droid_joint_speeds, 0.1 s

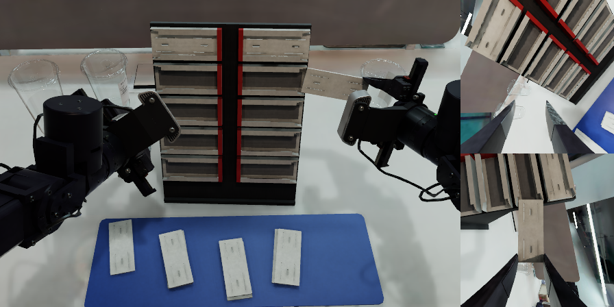R joints 3 102 68 22 -22 -78, 534 -204 226, 87 44 -22, 33 -18 93, 38. L joints -19 95 67 3 -3 49, 484 151 209, 86 -24 -45, -50 -53 -69, 52. Camera 8 10 708, 64 0 -77, -1 -100 -1

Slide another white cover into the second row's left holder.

[0.00, 0.00, 0.00, 0.00, 0.00, 0.00, 0.70, -0.11, -0.16, -0.33, -0.01, -0.31, -0.53, 0.41]
